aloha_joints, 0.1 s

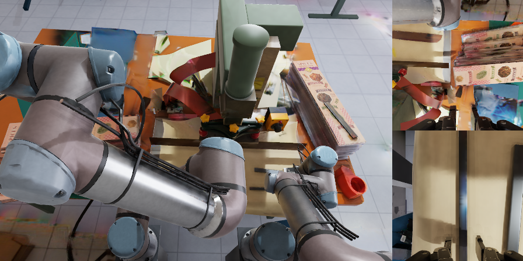R joints -98 -74 -150 -46 90 84, 242 -407 30, 0 0 -100, 100 -2 0, 35. L joints -1 -48 -79 -141 62 88, 258 293 561, 47 2 -88, -2 100 1, 22. Camera -124 19 1043, 54 0 -84, 2 -100 1
[-0.023, -0.845, -1.371, -2.460, 1.090, 1.536, 0.25, -1.714, -1.290, -2.623, -0.795, 1.579, 1.458, 0.40]

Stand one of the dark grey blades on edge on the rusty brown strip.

[-0.023, -0.845, -1.371, -2.460, 1.090, 1.536, 0.25, -1.676, -1.295, -2.646, -0.767, 1.578, 1.495, 0.40]
